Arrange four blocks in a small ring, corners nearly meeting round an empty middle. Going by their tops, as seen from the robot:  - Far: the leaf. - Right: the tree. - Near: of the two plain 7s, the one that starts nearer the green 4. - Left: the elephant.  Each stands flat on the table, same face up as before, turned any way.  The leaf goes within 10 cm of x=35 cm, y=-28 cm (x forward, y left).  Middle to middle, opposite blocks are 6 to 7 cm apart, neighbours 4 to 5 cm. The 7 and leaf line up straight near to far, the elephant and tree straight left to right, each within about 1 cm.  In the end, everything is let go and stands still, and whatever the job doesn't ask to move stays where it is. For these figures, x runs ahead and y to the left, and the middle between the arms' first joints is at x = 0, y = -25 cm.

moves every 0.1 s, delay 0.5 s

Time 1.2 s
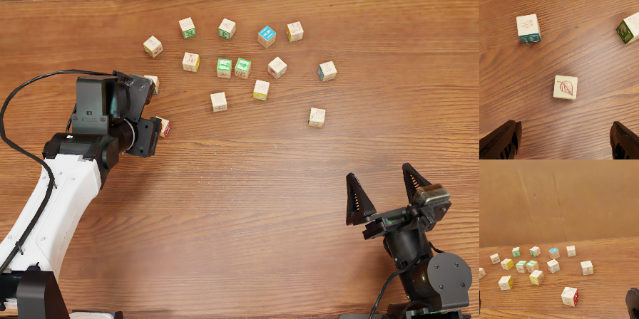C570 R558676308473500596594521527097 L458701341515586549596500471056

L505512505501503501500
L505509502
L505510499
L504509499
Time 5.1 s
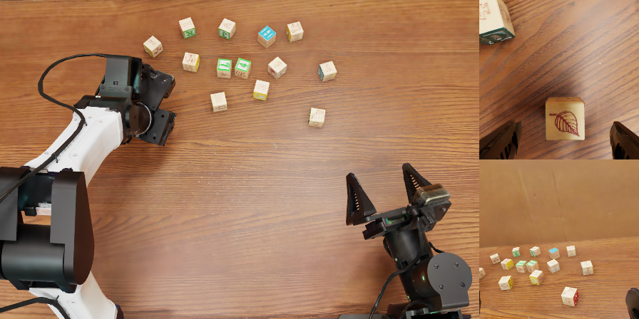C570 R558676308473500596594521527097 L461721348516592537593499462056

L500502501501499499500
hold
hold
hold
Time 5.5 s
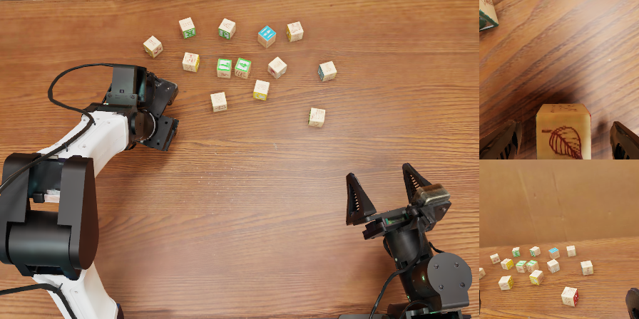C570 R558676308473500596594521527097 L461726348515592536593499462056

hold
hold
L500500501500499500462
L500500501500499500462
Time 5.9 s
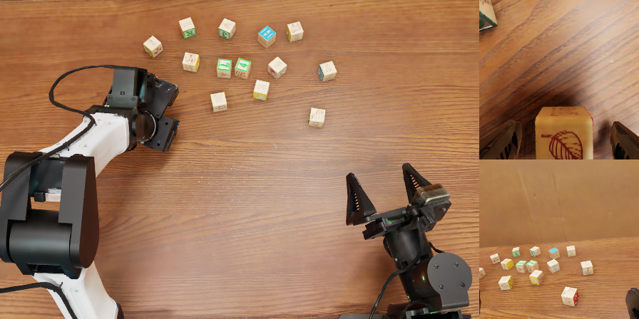C570 R558676308473500596594521527097 L461727348516592537593499462056

L499500501500499500482
L500500501500499500489
L500500500500499500489
L500500501500500500489
L501481509504500500490
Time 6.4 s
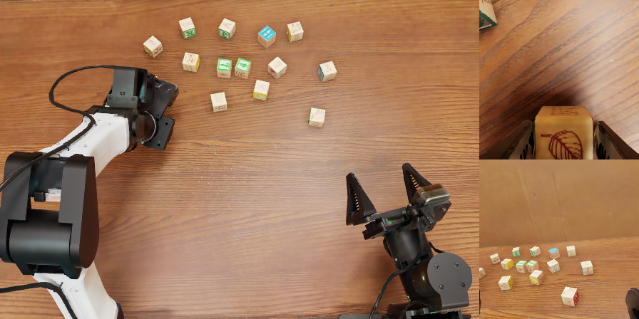C570 R558676308473500596594521527097 L461727348515592537593499463029

L501463517508500499490
L501453516508500499490
L501443516509500499490
L503434512508498499490
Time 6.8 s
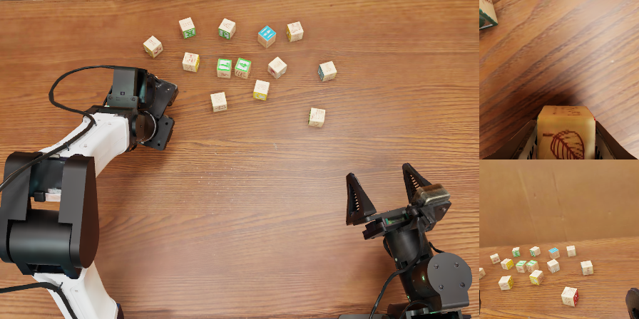C570 R558676308473500596594521527097 L461727348515592537593499463029

L504429509507496500490
L519435503507492499490
L533441499509490499490
L550462487506486498490
L559479480503482498490
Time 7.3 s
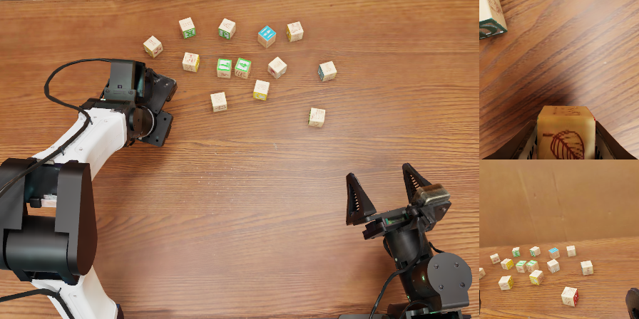C570 R558676308473500596594521527097 L461719348515592536593499463029

L563490481501478499490
L563495483500475499490
L558494488502474499490
L555493492503474499490
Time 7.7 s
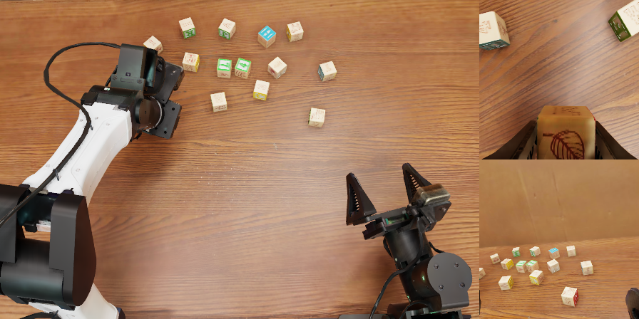C570 R558676308473500596594521527097 L472706345513591538595500468029

L546501492503477499490
L540509494504480499490
L523525496503485500490
L511535497502489501490
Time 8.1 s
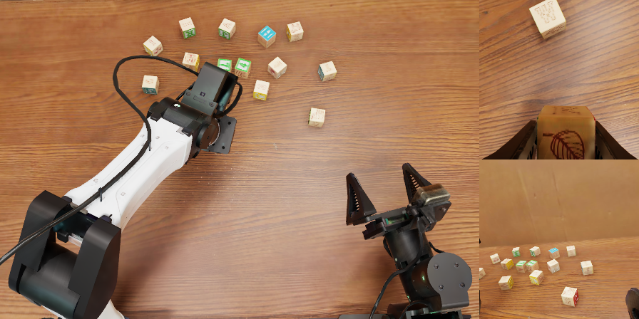C570 R558676308473500596594521527097 L496707336507593537598500482029

L502533501502492501490
L497532499501495503490
L499524501501497502490
L500517502
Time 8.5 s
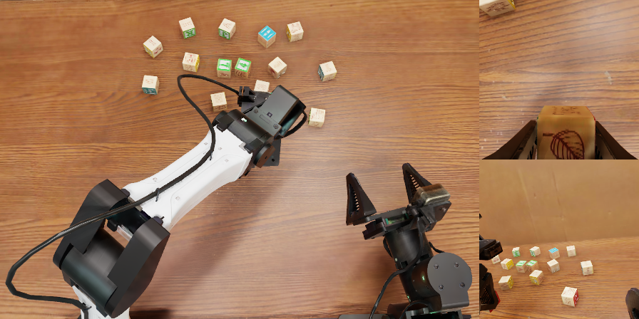C570 R558676308473500596594521527097 L511713331500593537600501497029

L500511502
L499507501502499501490
L499505501
L499503500
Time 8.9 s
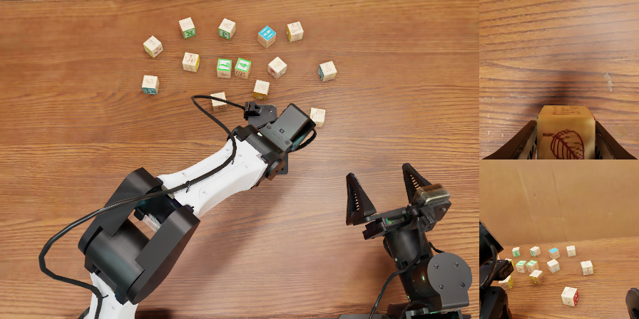C570 R558676308473500596594521527097 L513723331498592539600501503029

hold
hold
L498501501
L498501501
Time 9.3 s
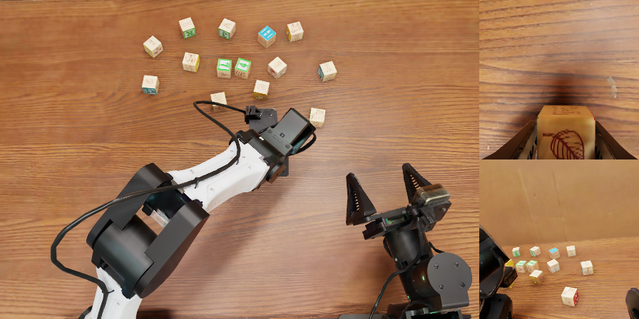C570 R558676308473500596594521527097 L513726331499592539600500503029

hold
hold
hold
hold
hold
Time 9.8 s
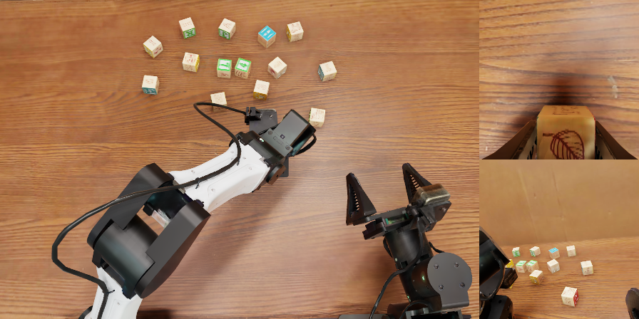C570 R558676308473500596594521527097 L513727332498592540600500504029

hold
hold
L500500500500500500527
L500500500500500500527
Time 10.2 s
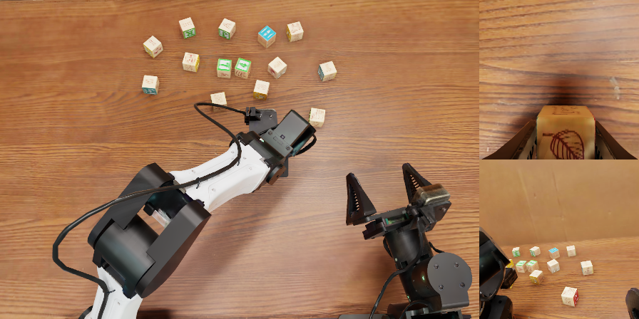C570 R558676308473500596594521527097 L513727332497592540600501504029

L501500500500500500517
hold
hold
hold
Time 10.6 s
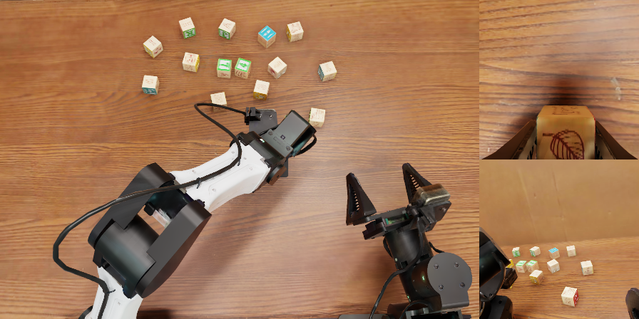C570 R558676308473500596594521527097 L513727332497591540600501504038

L505481503503500497500
L510463506505500495500
L509455502505500495500
L511445501507500493500
L509436497507501493500
L505434492505501495500
L497437506505501495500
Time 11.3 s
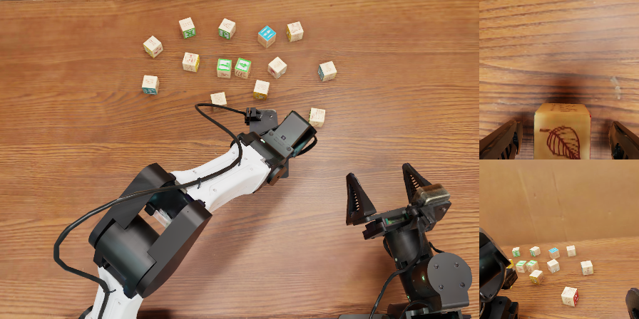C570 R558676308473500596594521527097 L512727331496592539600503504055

L490440522507501494500
L478460545506504495500
L466479562503506498500
L459486571502509499500
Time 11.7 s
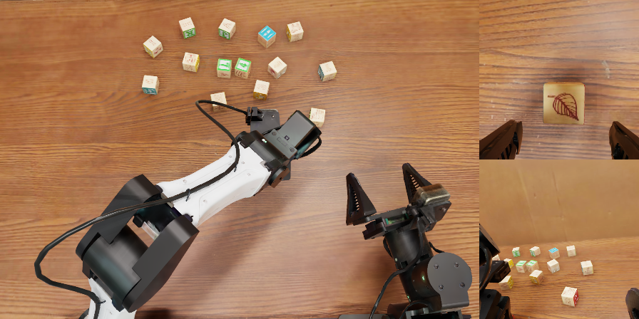C570 R558676308473500596594521527097 L512716326496592539600503502055

L461490571500513500500
L462492567499516500500
L462489567500517499500
L463488565501517499500
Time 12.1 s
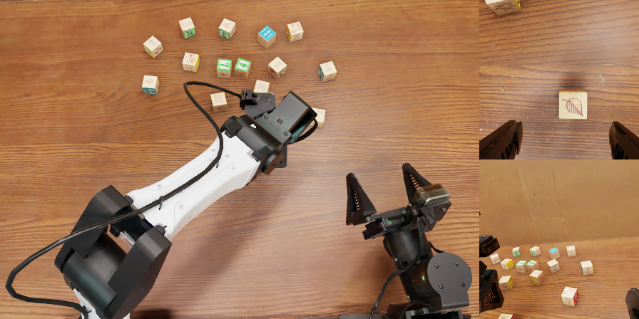C570 R558676308473500596594521527097 L506706336498591542600501503055

L463488563501517498500
L467490555501515498500
L470492550501514498500
L476501538501512498500
